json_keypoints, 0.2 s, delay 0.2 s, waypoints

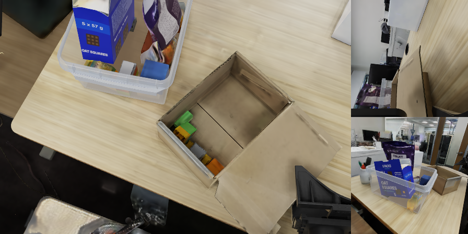R 317 -177 105, 96 18 -21, -16 -25 -96, 74. Camera 147 3 766, 31 11 -94, 32 -95 0
{"arm": {"points": [201.2, -198.6, 130.1, 324.1, -165.3, 150.2, 309.1, -188.7, 60.4]}}

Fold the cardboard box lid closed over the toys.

{"arm": {"points": [201.1, -198.6, 154.8, 319.2, -172.4, 146.3, 313.7, -181.2, 113.3]}}
